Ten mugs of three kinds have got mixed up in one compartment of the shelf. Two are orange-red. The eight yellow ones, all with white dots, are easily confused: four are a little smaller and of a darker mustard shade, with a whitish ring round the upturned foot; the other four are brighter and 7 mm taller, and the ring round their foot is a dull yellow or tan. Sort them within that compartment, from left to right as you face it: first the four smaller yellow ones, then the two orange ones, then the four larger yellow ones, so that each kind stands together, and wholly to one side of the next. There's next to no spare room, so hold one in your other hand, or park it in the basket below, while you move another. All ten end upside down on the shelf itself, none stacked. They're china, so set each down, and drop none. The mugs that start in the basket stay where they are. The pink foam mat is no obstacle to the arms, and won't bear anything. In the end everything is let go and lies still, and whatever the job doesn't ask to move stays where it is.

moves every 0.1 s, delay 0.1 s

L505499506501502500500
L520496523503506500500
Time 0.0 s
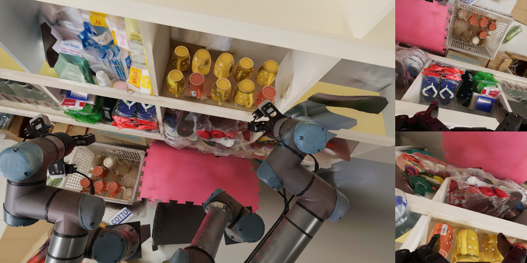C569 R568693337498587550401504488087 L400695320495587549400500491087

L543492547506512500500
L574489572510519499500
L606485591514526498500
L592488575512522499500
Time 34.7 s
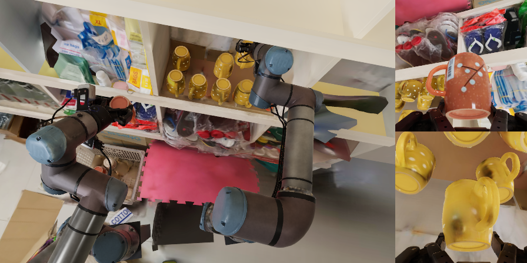C569 R561682418497565576400500496072 L441677345532564569409500542064

R510499495
R505499497
R502499498
hold
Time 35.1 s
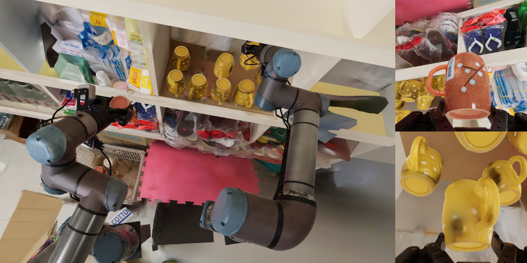C569 R565682417497564576400500496072 L441677345532564569409500542064

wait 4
R500500503
R500500505
R500503507
R501506509
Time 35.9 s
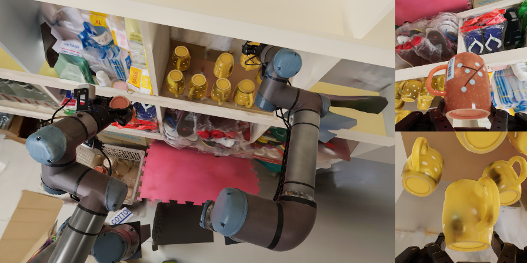C569 R565682417497564576400500496072 L441677345532564569409500542064

R501511509
R501514509
R501518507
R501522505
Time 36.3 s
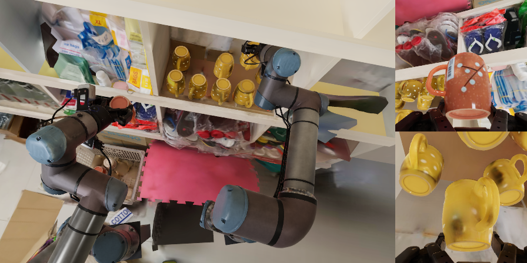C569 R565684418497564576400500496072 L441677345532564569409500542064

R500523503
R500524502
R500524501
R500524501
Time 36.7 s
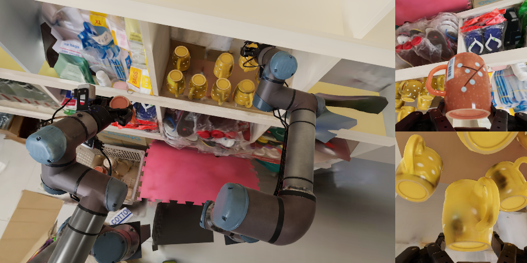C569 R565689419497564576400500496072 L441677345532564569409500542064

R500524501
R500524501
R500525501
R500525501
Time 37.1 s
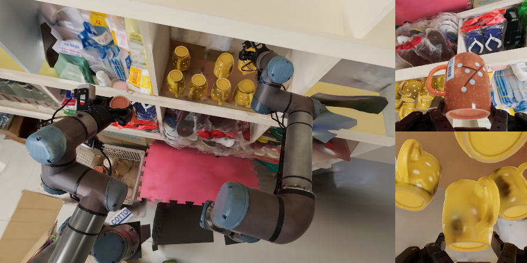C569 R565694419497564576400500496072 L441677345532564569409500542064

R500525501
R500525501
R500524501
R500524501
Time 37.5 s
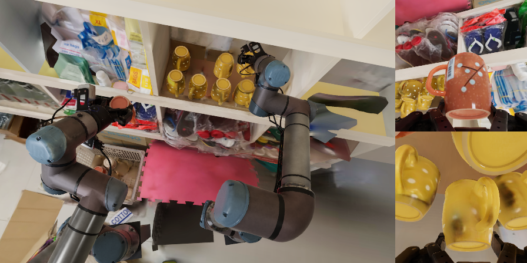C569 R565701419497564576400500496072 L441677345532564569409500542064

R500524500
R500524500
R500519500
R500516501
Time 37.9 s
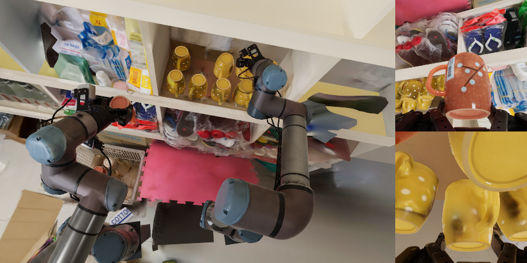C569 R565705419497564576400500496072 L441677345532564569409500542064

R500514501
R500511501
R500509501
R500507501500500501515
